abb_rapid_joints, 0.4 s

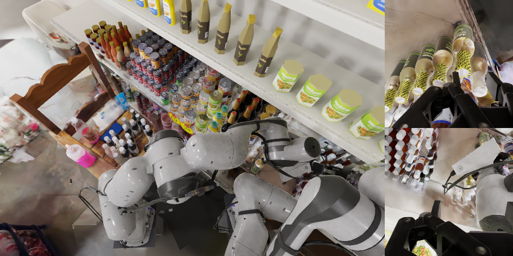R joints -33 -90 -15 -138 -11 76 -22, 39 -431 664, 42 -22 -88, 37 93 -5, 89. L joints -71 31 -8 -88 21 116 -108, 208 -382 329, 25 6 -97, -33 94 -2, 43. Camera -127 13 1275, 48 -3 -88, -4 -100 1
T_ROB_R: MoveAbsJ [-33.0,-89.9,-14.5,-137.6,-10.6,76.4,-21.6], vmax, fine, tool0;
T_ROB_R: g_MoveTo 88.8;
T_ROB_L: MoveAbsJ [-70.9,30.7,-7.6,-88.2,20.8,116.4,-108.1], vmax, fine, tool0;
T_ROB_L: g_MoveTo 43.4;

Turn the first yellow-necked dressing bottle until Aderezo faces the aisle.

T_ROB_L: MoveAbsJ [-71.6,33.1,-7.3,-85.4,22.6,116.0,-107.4], vmax, fine, tool0;
T_ROB_L: g_MoveTo 43.5;
